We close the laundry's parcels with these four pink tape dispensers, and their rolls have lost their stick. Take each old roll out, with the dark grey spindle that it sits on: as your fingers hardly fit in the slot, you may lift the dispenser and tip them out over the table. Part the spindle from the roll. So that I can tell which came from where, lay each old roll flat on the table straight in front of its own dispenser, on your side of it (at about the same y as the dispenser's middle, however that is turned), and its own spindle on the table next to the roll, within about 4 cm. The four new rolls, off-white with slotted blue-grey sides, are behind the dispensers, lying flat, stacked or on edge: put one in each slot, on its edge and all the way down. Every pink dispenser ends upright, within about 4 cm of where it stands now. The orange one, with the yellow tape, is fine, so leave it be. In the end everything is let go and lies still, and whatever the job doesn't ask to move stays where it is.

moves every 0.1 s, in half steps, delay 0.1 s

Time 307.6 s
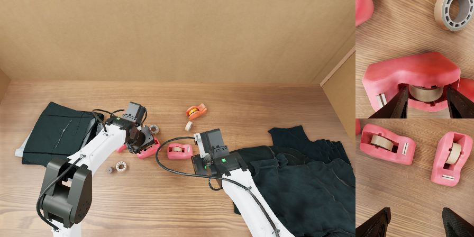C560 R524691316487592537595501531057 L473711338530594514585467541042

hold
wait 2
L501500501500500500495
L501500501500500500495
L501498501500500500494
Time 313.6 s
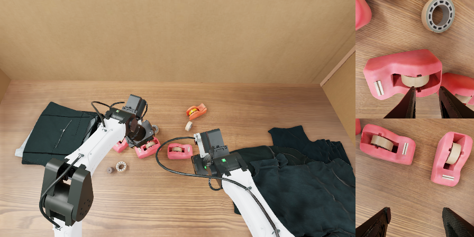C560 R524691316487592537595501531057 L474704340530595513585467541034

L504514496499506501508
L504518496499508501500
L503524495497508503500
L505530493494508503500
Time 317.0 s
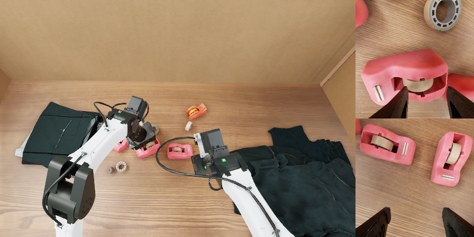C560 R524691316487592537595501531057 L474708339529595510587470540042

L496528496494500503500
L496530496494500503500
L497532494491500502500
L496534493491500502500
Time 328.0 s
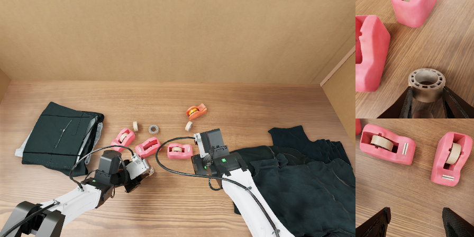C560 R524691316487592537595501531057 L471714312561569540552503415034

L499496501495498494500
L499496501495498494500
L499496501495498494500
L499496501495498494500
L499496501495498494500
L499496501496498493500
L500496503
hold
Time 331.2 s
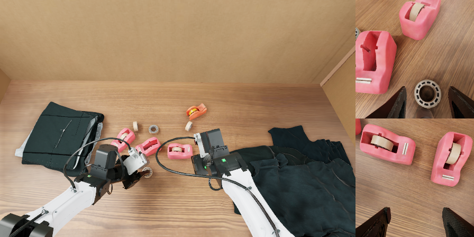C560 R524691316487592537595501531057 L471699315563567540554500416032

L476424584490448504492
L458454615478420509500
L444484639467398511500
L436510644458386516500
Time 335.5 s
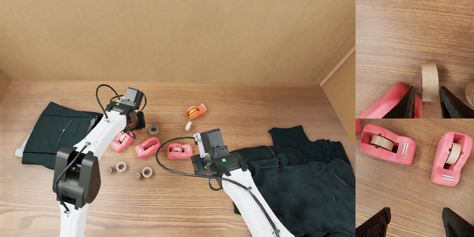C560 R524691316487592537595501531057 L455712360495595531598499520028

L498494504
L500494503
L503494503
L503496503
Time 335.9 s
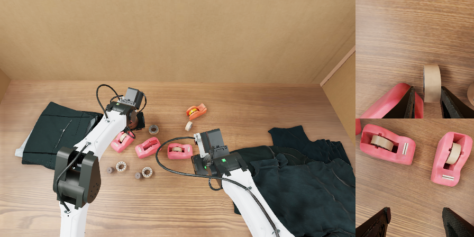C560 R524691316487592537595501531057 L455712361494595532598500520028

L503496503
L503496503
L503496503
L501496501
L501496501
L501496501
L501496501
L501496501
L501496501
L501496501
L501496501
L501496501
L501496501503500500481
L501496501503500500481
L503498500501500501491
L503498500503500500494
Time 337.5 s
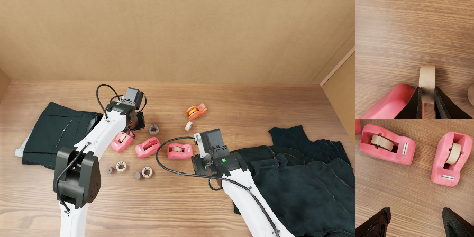C560 R524691316487592537595501531057 L454712361493595532598500520015

L504496502503500500494
L503498500501500499494
L507466510509500498504
L510432520517500495500
L510396520526500493500
L509368516530500492500
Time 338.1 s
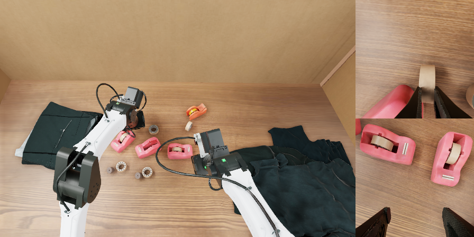C560 R524691316487592537595501531057 L455710362493594534598500520015

L510350508533506492500
L510350499533510492500
L524390470527540497500
L537436443518570502500
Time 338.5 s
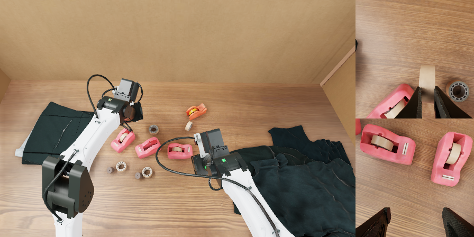C560 R524691316487592537595501531057 L456689363499586550599494512015

L557478414510606508500
L570498405507628510500
L581500398508646509500
L586496396511654506500
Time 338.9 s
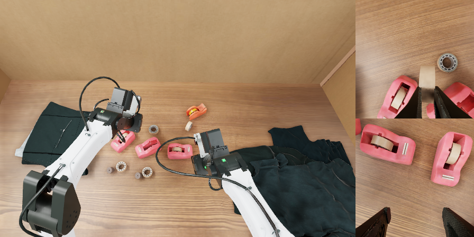C560 R524691316487592537595501531057 L463692349522588542590499455015

L580488409516642499500
L572486419516626497500
L550496445515590492500
L532508463513560491500
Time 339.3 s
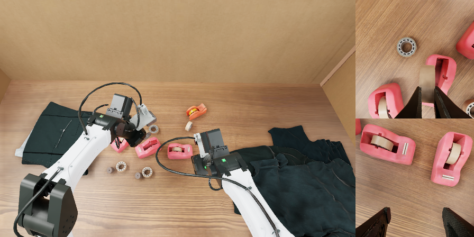C560 R524691316487592537595501531057 L470693341539588528556502417015

L518514475508536490500
L511514482503520492500
L511506485502512493500
L508506485499508493500
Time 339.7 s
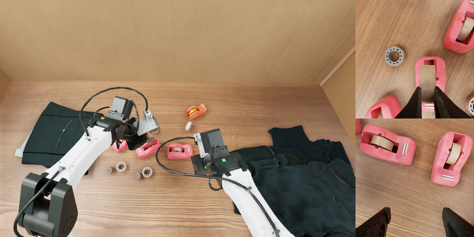C560 R524691316487592537595501531057 L472695339543586526544505411015

L508504485499508493500
L506504486499506493500
L508504485498506491500
L508504485498506491500
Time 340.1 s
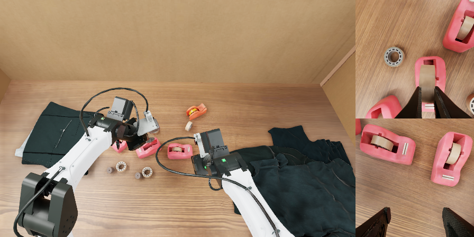C560 R524691316487592537595501531057 L472696339543586526544505410015

L509502486498504491500
L506502486499504493500
L506502486499504493500
L506502486498504491500
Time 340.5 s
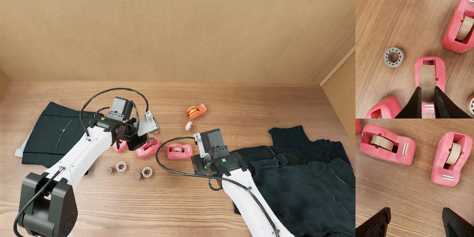C560 R524691316487592537595501531057 L472696339543586526543505410015

L506500486499504493500
L508500488499504493500
L508500488499504493500
L506500486499504493500
L505500488499504493500
L505500488499504493500
L508500488499504493500
L508500488499504493500
L508500488499504493500
L505500488499504493500
L505500488499504493500
L506498489499504493500
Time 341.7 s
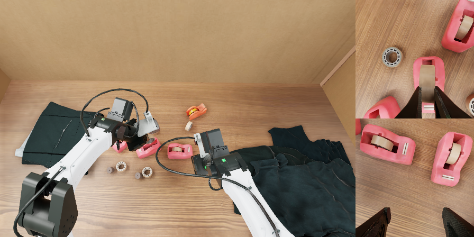C560 R524691316487592537595501531057 L472697339544586525543504410015

L506494492499504493500
L506494492500504494500
L503494492500502494500
L503496492
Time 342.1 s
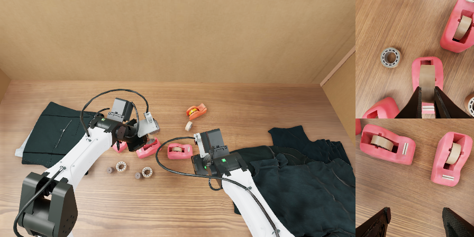C560 R524691316487592537595501531057 L472697339544586525543504410015

L507500493499502496500
L510502496497502497500
L510504496
L507506496
L507508496496502498500
L507510496
L506510497
L506504497
L506500497
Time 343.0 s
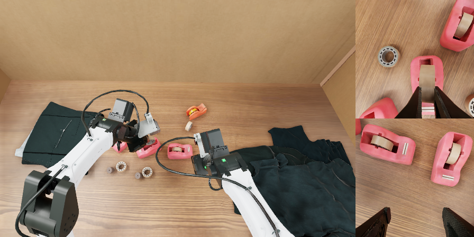C560 R524691316487592537595501531057 L472698338544587524543503410015

L506500497
L506500497
L506500497
L506500497
L506498497
L506498497
L504498499
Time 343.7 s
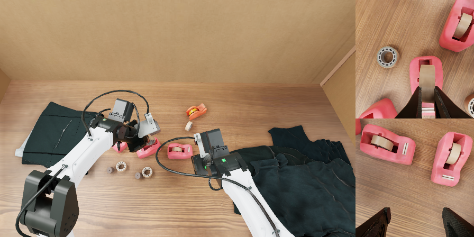C560 R524691316487592537595501531057 L473698338545586523542502409015

L504498499
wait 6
L499506501
L497510500497500500500
L499514499
L497516500496500501500
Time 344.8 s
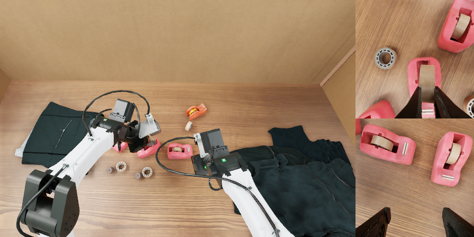C560 R524691316487592537595501531057 L473700338545587522542501409015

L497516500
L497514500
L497516500497500503500
L497522500
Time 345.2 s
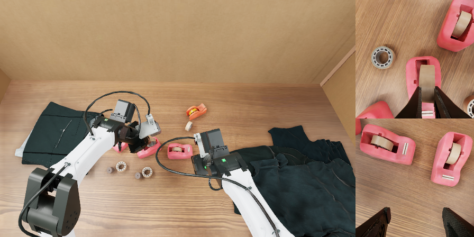C560 R524691316487592537595501531057 L473700338545587521542500409015

L497528500494500503500
L496530498494498503500
L495536497493498504500
L493542495491498505500
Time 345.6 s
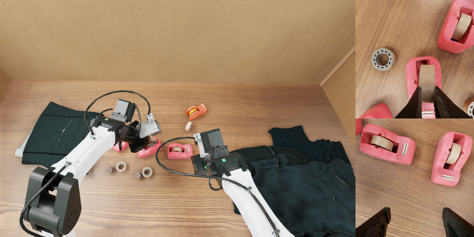C560 R524691316487592537595501531057 L474700338546586521541500409015

L492546497491498505500
L490548495490498507500
L488554492491498508500
L486560491490498509500
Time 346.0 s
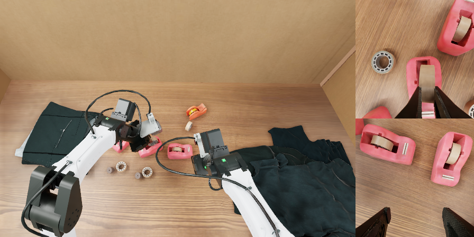C560 R524691316487592537595501531057 L475701339547586520541499409015

L485566489488498511500
L484568488487498512500
L500500500500500500500
L500500500
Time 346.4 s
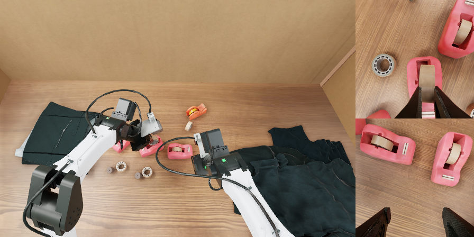C560 R524691316487592537595501531057 L475701340549585521541499409015

hold
hold
hold
L500500500
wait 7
L499472511506500497500
L503444521513500496500
L504422523514500495500
L502410517513500496500
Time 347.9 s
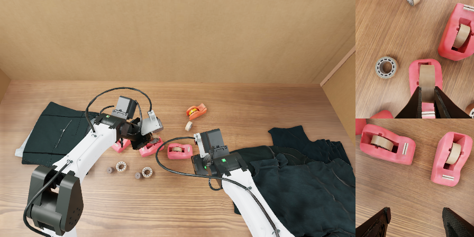C560 R524691316487592537595501531057 L476696341549585522540500408015

L500408508510500496500
L500404506513500496500
L494432500509498498500
L489458497507498499500
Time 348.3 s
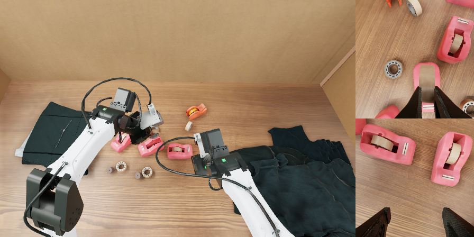C560 R524691316487592537595501531057 L476688342549585521540500408015

L485488495506498500500
L482504495507496502500
L482516492505496503500
L482514489503496503500
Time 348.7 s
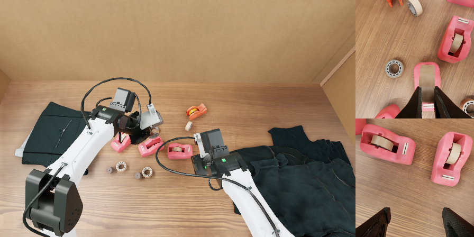C560 R524691316487592537595501531057 L476691341547585521541500409015

L485506492506496500500
L489502494507498499500
L490500492506498500500
L492496494507498499500
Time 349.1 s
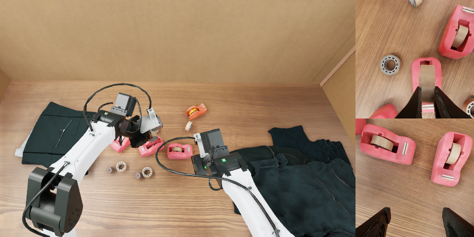C560 R524691316487592537595501531057 L475696340546586521541500409015

L493494495507496499500
L493496493504498499500
L496494493506498497500
L497490494506498497500
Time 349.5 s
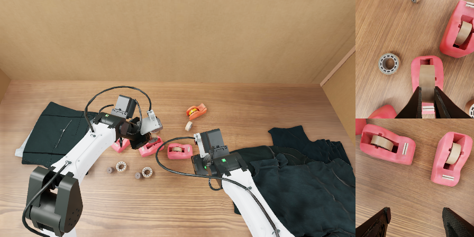C560 R524691316487592537595501531057 L475698341546586522541502409015

L496488493
L497482494
L497482494
L497482494
L496482493
L496482493
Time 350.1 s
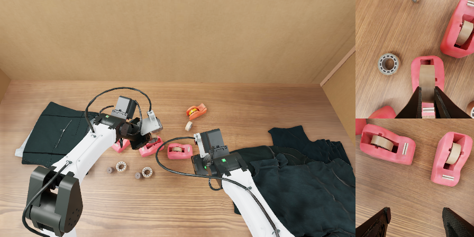C560 R524691316487592537595501531057 L475698340546586522541501409015

L497482497
L497484497
L497484497
L497484497
L497484497
L497484497
L497484497
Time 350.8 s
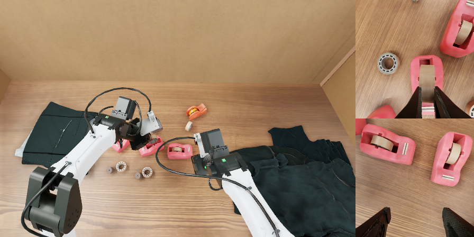C560 R524691316487592537595501531057 L475698340546586522542501409015

L497486500
L497492500
hold
hold
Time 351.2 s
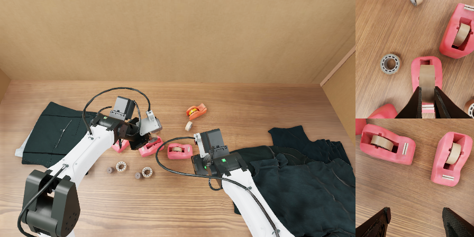C560 R524691316487592537595501531057 L475696340547585524542503409015

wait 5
L500504500
L501510499499500501500
L501514499496500501500
L500518500
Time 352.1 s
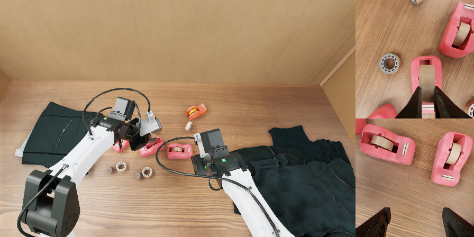C560 R524691316487592537595501531057 L475697340547585524542503409015

L499524499494500503500
L499526499491500502500
L499532499491500502500
L500538497490500504500
L500540497490500504500
L500546497487500504500
L499552496487500504500
L500554497487500504500
L500550497487500504500
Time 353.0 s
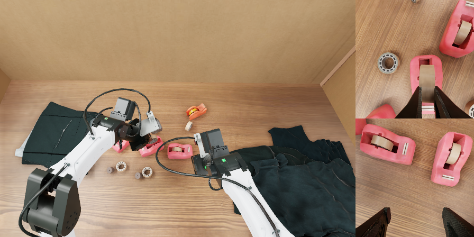C560 R524691316487592537595501531057 L474698340546586523542502409015

L500552497487500504500
L499552499487500504500
L499552499487500504500
L499548499490500504500
